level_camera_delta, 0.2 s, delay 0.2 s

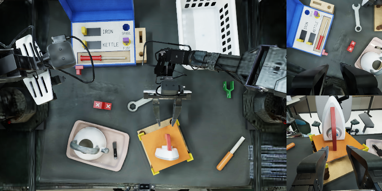R 68 720 -58, -1 14 -99, -100 1 1, 36. L -225 576 82, 24 97 9, 34 0 -94, 21. Camera 857, -1 100 4, 100 1 0

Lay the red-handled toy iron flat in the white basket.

R501497499500500501501 L500500500500500500499
